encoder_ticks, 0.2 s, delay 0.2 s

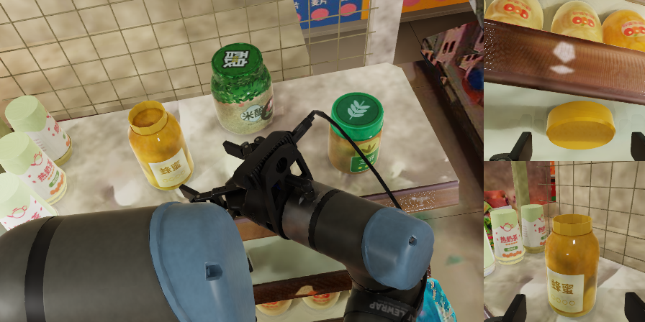R joints -26 -76 -141 20 73 5, 404 92 374, 68 69 -25, 71 -71 0, 88. L joints -93 -113 -154 34 100 166, 414 143 22, 58 16 -80, -26 97 0, 88. Camera -4 7 908, 61 5 -79, -9 -99 -13
1754,1184,446,2279,2875,2108,88,991,766,290,2437,3189,3933,88

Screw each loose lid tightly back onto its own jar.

1754,1184,446,2279,2875,2108,88,993,755,293,2446,3188,3934,48
